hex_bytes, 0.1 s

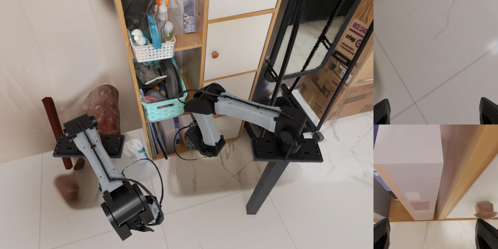R 44 1039 716, -18 63 76, 97 -4 26, 77. L -121 989 310, 58 81 -9, -27 10 -96, 79. Camera 1206, 0 80 61, 100 0 0

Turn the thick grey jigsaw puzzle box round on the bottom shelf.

7EB7D776980781480B373800800800800800800309
